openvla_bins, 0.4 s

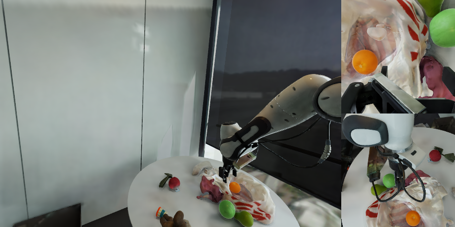R 344 380 790, 13 96 25, -87 23 -45, 80. Camera 639, 7 -99 -14

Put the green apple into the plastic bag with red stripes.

95 156 94 126 155 132 231
